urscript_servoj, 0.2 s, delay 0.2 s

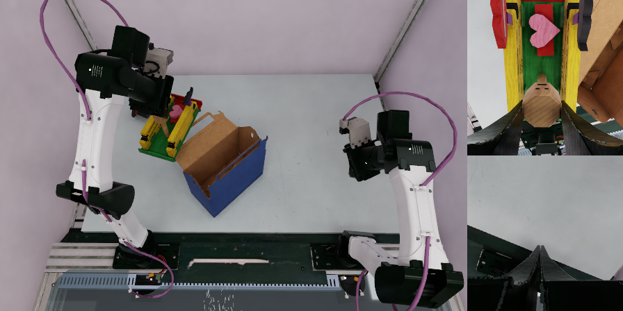R joints -6 60 67 -73 -15 -28, 197 -300 203, 43 20 -88, 42 -91 0, 0. L joints -15 99 135 -95 2 3, 309 224 346, 49 -16 -86, -31 -95 0, 38. Camera -163 11 941, 49 3 -87, 0 -100 -3
servoj([-0.1039, 1.0446, 1.1774, -1.2714, -0.2543, -0.4801]) # right
rq_move(255) # right
servoj([-0.2573, 1.7216, 2.3620, -1.6612, 0.0332, 0.0562]) # left
rq_move(138) # left

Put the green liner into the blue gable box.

servoj([-0.4164, 1.7268, 2.3864, -1.6614, 0.0322, 0.0437]) # left
rq_move(255) # left
